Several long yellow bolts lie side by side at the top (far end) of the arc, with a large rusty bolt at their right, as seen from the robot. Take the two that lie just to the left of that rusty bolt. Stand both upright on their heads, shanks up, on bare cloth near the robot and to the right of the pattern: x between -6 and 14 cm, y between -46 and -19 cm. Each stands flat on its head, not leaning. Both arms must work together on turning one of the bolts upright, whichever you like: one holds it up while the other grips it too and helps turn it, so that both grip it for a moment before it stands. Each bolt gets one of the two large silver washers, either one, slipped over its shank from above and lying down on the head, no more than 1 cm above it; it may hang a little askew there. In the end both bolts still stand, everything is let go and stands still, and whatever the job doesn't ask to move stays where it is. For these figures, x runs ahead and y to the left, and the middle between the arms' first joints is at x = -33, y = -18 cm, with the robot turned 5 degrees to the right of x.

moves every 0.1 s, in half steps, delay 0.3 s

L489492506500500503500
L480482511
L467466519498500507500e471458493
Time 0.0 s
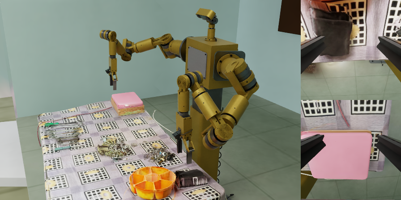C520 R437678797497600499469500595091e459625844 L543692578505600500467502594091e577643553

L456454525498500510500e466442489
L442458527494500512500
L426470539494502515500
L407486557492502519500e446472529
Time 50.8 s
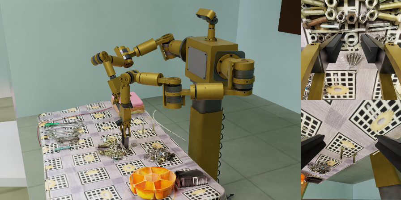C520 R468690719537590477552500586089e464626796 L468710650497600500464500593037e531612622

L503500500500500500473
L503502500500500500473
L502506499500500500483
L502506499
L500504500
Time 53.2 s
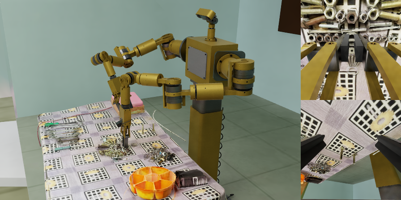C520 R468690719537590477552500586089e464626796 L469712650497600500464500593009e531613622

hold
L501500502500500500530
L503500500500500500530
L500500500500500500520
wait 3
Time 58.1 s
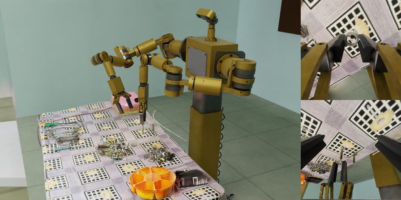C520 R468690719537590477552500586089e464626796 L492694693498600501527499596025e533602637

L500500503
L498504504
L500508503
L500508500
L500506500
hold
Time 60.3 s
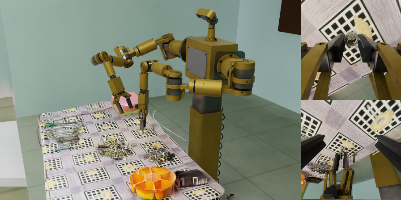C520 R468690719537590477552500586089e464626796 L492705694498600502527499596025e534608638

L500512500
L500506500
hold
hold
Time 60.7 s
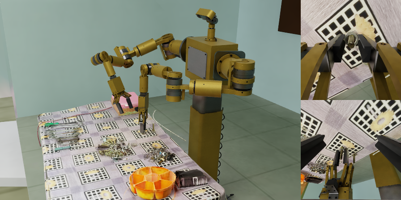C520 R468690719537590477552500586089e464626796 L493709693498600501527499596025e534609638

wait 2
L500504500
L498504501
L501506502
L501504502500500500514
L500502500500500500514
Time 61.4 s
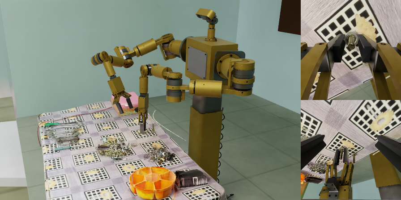C520 R468690719537590477552500586089e464626796 L492710693498600501527499596025e534610638

L500500500500500500513
hold
hold
hold
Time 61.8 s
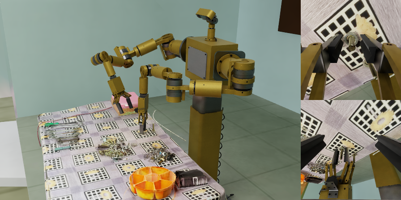C520 R468690719537590477552500586089e464626796 L492711693498600501527499596035e534610638

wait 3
L500490500
L500480500
L500460500
L497442500
L497432500
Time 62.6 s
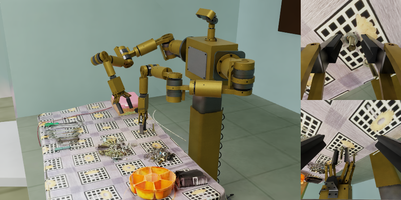C520 R468690719537590477552500586089e464626796 L492710693498600501527499596037e534609638

L502430499
L519442492
L536454484
L549466475
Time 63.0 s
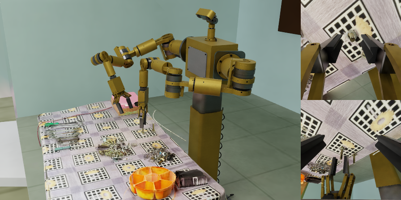C520 R468690719537590477552500586089e464626796 L493697693498600501527500596037e533603636

L557472475
L542482479
L526488484e499480470
L512494493e500484484
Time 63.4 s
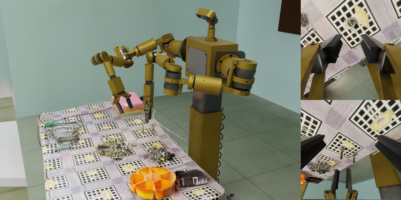C520 R468690719537590477552500586089e464626796 L502690690498600501527500596037e532598629

L499496496
hold
hold
hold
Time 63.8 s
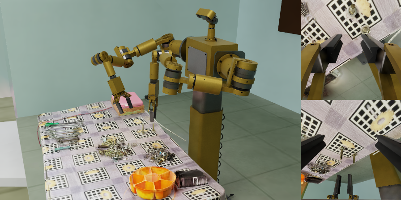C520 R468690719537590477552500586089e464626796 L508688688498600501527499596037e532595624

hold
hold
hold
hold
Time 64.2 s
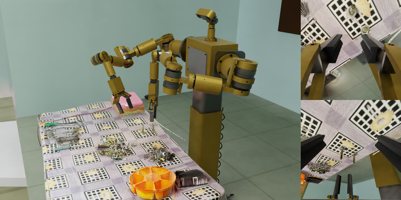C520 R468690719537590477552500586089e464626796 L508688688498600501527499596037e532595624

hold
hold
hold
hold
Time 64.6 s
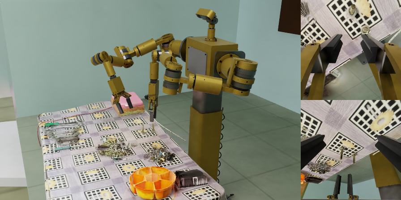C520 R468690719537590477552500586089e464626796 L508688688498600501527499596037e532595624

hold
hold
hold
hold
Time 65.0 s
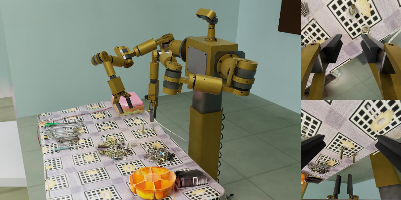C520 R468690719537590477552500586089e464626796 L508688688498600501527499596037e532595624

done
